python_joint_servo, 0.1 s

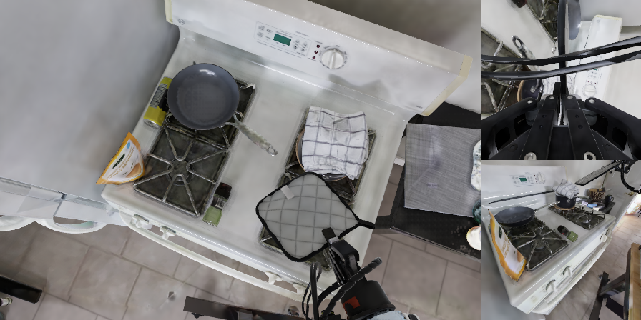R joints 4 -39 -24 -151 55 146 1, 487 -84 283, 75 42 -50, 44 24 86, 4. Camera 451 92 954, 22 4 -97, 19 -98 0
arm.servo_j([0.067, -0.678, -0.414, -2.631, 0.960, 2.545, 0.021])
arm.gripper.move(0.004)

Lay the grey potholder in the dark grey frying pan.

arm.servo_j([0.186, -0.591, -0.402, -2.591, 1.108, 2.674, -0.063])
arm.gripper.move(0.000)
